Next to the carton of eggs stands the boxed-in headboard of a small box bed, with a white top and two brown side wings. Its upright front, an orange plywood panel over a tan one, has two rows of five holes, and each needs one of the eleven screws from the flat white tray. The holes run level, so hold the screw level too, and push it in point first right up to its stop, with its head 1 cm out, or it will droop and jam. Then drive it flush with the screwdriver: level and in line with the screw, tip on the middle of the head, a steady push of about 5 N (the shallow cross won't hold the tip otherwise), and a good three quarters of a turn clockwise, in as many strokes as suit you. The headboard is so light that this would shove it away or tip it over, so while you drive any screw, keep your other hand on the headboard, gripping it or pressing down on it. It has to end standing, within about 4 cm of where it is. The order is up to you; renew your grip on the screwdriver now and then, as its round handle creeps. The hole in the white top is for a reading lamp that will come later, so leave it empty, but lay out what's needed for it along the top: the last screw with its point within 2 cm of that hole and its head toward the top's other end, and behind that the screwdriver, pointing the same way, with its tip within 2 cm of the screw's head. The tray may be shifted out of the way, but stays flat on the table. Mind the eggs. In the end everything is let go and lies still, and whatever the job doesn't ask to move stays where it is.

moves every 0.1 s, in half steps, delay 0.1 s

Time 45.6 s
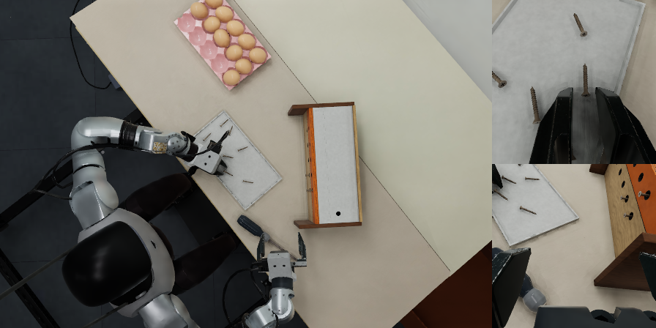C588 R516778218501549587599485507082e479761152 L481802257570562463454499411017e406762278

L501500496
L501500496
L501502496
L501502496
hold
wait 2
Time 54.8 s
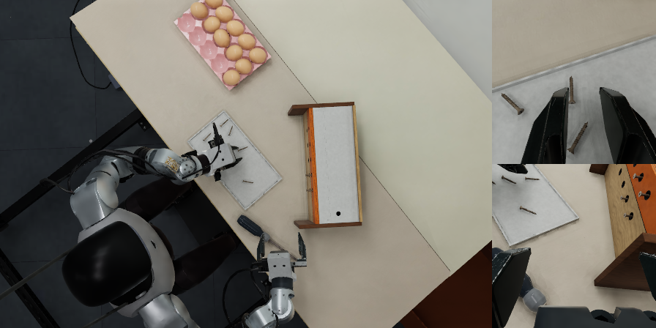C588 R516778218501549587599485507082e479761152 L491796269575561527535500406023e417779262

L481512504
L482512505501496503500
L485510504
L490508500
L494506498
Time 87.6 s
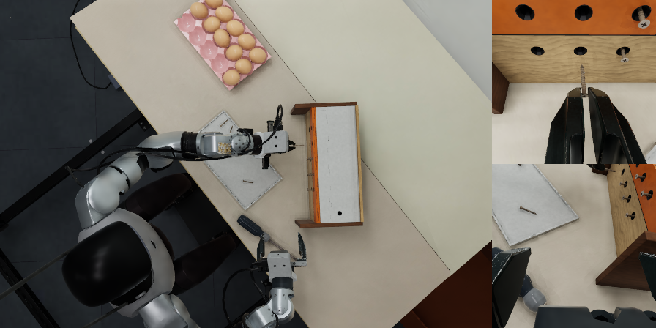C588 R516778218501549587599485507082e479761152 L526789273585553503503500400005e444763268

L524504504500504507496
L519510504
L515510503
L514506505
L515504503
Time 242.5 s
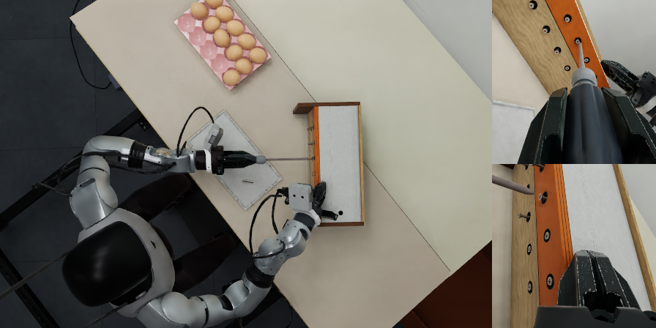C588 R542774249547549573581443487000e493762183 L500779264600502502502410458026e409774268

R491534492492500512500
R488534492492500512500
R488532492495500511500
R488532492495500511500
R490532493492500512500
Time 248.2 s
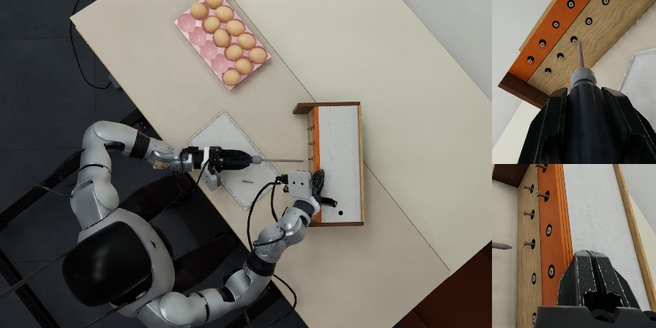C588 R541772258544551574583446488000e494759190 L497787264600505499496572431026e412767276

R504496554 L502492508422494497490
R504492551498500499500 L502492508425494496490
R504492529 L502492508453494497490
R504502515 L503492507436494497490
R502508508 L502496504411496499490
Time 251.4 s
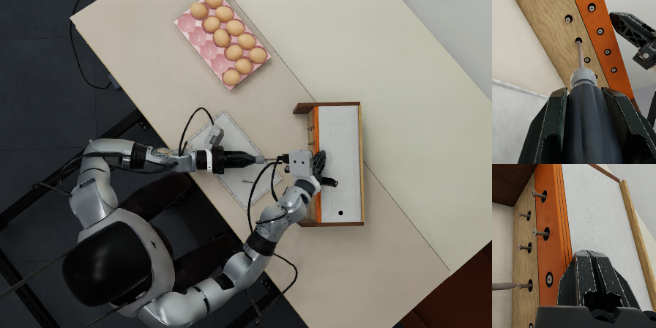C588 R542774268546550573582444487000e493756200 L499786264600507502508410458026e409775267

R487534494493500510500 L499504502
R487532494493500510500 L498506506
R489532495493500510500 L499506502
R490534493493500510500 L499506502
R487532494493500510500 L502504501
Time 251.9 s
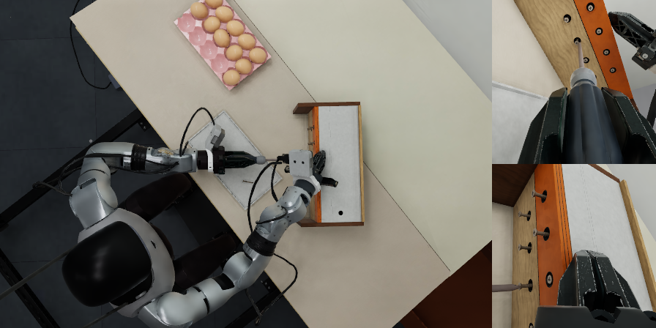C588 R542774268546550573582444487000e493756200 L500786264600507502507410458026e409776265

R487532494493500510500 L503504499
R489532495493500510500
R490534493493500510500
R488534492493500510500
R487532494493500510500
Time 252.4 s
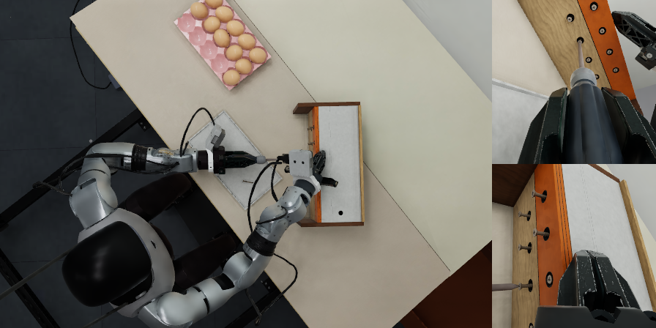C588 R542774268546550573582444487000e493756200 L500787264600508502508410458026e409777265

R489532495493500510500
R490534493492500509500
R487532494492500509500
R487532494493500510500
R489532495493500510500
R490534493492500512500
R488534492493500510500
R487532494493500510500
R489530495493500510500
R488534492492500509500
R488534492493500510500 L502500501
R489532495493500510500 L503500499
R490534493492500512500 L503500499514500500490
R488534492492500509500 L503498499532502500490
R487532494493500510500 L503498499553502500490
R487532494493500510500 L503498499570504500490
R488534492493500510500 L504498498586504499490
R488534492493500510500 L503498499598506500490
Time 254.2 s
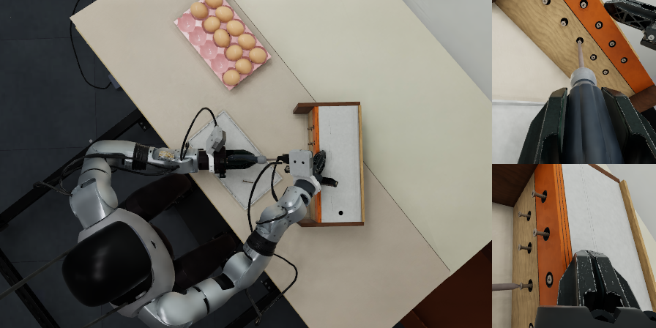C588 R542774268546550574582444487000e493756200 L500787264600507503507429430026e410776266

R488534492492500512500 L503498499602506500490
R488534492490500510500 L503498499602506500490
R488534492490500510500 L503498499603504499490
R488534492492500512500 L502498501603504499490
R487534494493500510500 L502498501599504498490
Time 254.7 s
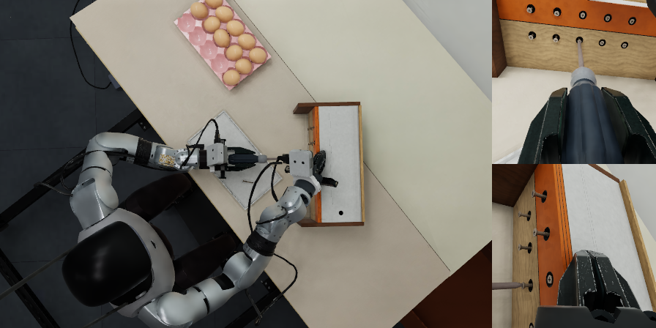C588 R542774268546550573582444487000e493756200 L501787265600506502502497400026e412772271

R487534494493500510500 L502498501596504498490
R488534492493500510500 L502498501590504499490
R488534492492500512500 L503496499588504500490
R488534492492500512500 L503496499583504499490
R488536492490500510500 L503498499582504498490
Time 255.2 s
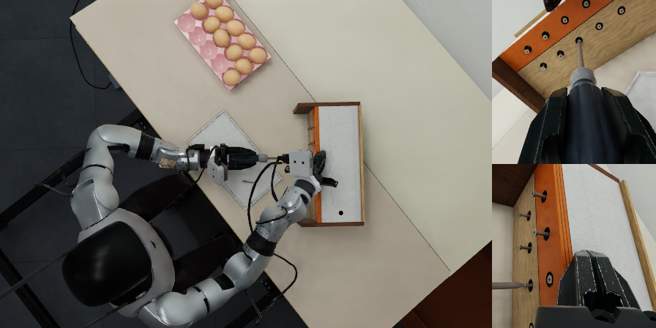C588 R542774268546550573582444487000e493756200 L501787265600505501497563422026e414769274

R488534492490500510500 L501498498579504499490
R487534494493500510500 L501498498576504499490
R487532494493500510500 L501496498573504500490
R489532495493500510500 L503498499570504500490
R487534494492500512500 L502498501563504500490
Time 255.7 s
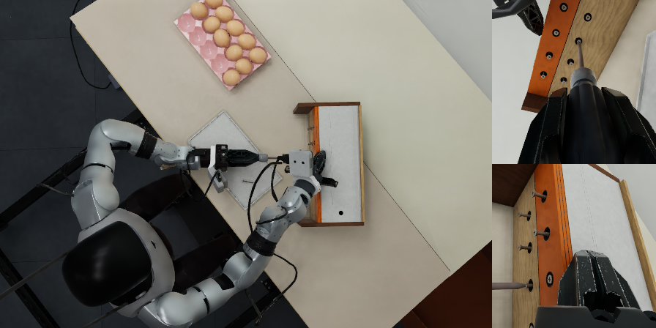C588 R542774268546550573582444487000e493756200 L502787265600505500495595470026e416766277

R487534494492500512500 L502498501556502500490
R487532494493500510500 L501496503544502499490
R487532494493500510500 L501496503536502498490
R487534494493500510500 L495496504521500498490
R488534492492500512500 L489496505511500498490
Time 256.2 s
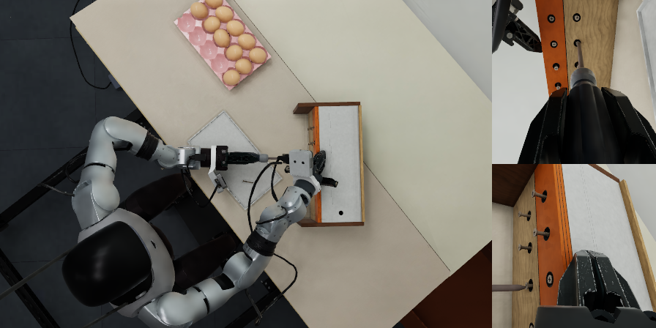C588 R542774268546550573582444487000e493756200 L502787264600506498494600505026e418764278

R488534492490500510500 L490496508
R488534492490500510500 L492500509457496499490
R488534492493500510500 L495498507409496498490
R489534495493500510500 L496494509377492498490
R490534493493500510500 L499488512370490498490
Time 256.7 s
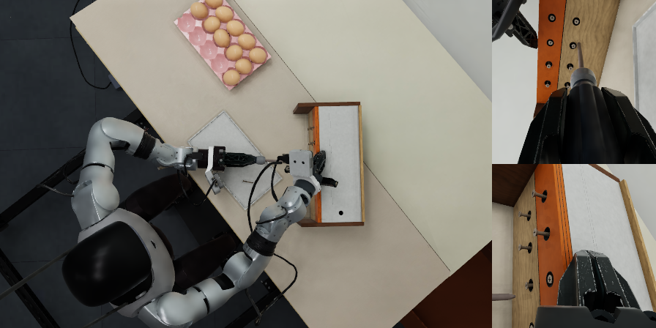C588 R542774268546550573582444487000e493756200 L500788263600507497493597477026e416765277

R487534494493500510500 L501486513369488497490
R486532495493500510500 L501486513369488497490
R487532494493500510500 L500486514369488497490
R488534492492500512500 L500488517367488498490
R487534494493500510500 L500488517367488498490
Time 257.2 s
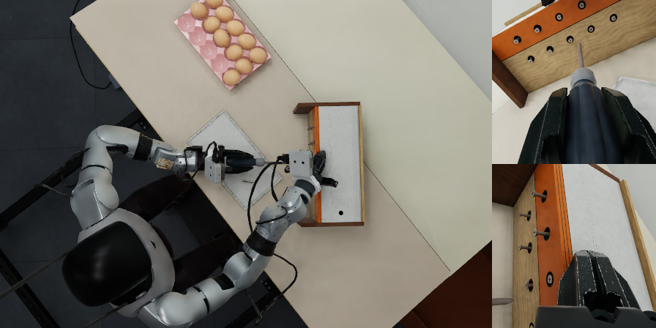C588 R542774268546550573582444487000e493756200 L500788262600506499497534406026e413770273

R488534492492500509500 L501490516367488498490
R490534493492500509500 L500490514369488497490e485524473
R487536494492500512500 L499490512369488497490
R488534492492500512500 L498494513369490499490
R487532494493500510500 L499494512369490499490
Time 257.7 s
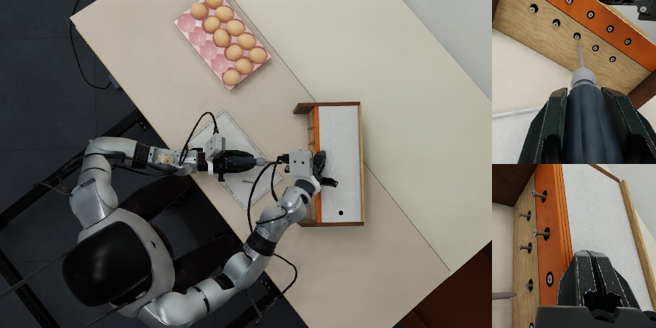C588 R542774268546550573582444487000e493756200 L500787263600507502506439421026e410775268

R487532494493500510500 L499496509413494498490
R489532495493500510500 L498496506460496499490
R487534494492500512500 L497498505491498499490
R488534492492500512500 L497498505
R487532494493500510500 L497500505
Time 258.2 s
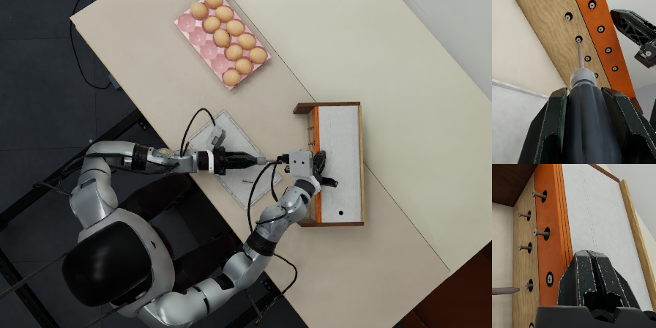C588 R542774268546550573582444487000e493756200 L500787264600508502508410457026e410776266

R487532494493500510500 L498500503
R489534495492500509500
R488534492492500512500
R488534492492500512500
R486532495493500510500
R487534494492500509500
R487534494493500510500
R487534494492500512500
R489534495492500512500 L502500501
R488536492492500512500 L503500502
R487532494493500510500 L506500502
R486530495493500510500 L509500501
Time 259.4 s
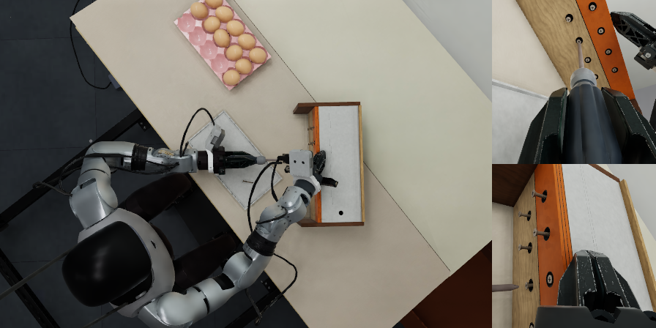C588 R542774268546550573582444487000e493756200 L500787264600507503508410458026e410776265

R487534494492500509500 L507500500
R488534492493500510500 L504502501e502510487
R488534492493500510500 L503504499e501510484
R487534494493500510500 L502504501
R487534494492500512500 L502504504
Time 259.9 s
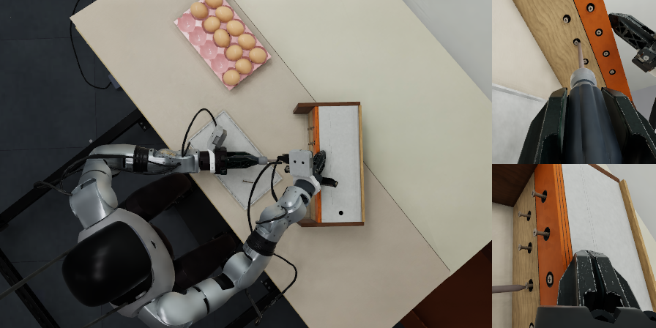C588 R542774268546550573582444487000e493756200 L501786264600506503507409459026e410778264

R487534494492500512500 L503504499
R488534492492500512500 L504504498
R487534494493500510500 L504502498
R487534494493500510500 L504500498514502500490
R490534493492500509500 L504498498529502501490
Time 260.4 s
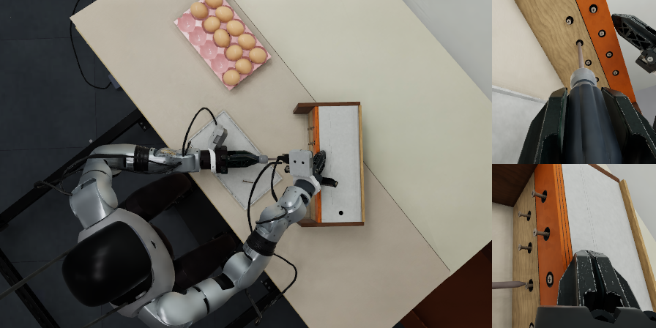C588 R542774268546550573582444487000e493756200 L502787265600507503508410457026e411778264

R488534492492500512500 L504498498553502500490e504500501
R487534494492500512500 L504498498568504501490e505498503
R486532495493498510500 L504500498583504499490
R487534494493500510500 L504500498592506501490
R487532494493500510500 L504500498598506500490
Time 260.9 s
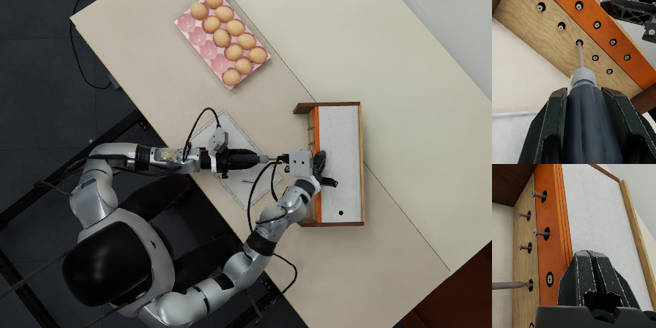C588 R542774268546550573582444487000e493756200 L502787265600506503506438422026e411777265

R487534494493500510500 L504500498599506501490
R487534494492500512500 L504500498598504500490
R487534494492500512500 L503500499599502501490
R488534492492500512500 L503500499595502500490
R487534494493500510500 L503500499590504499490
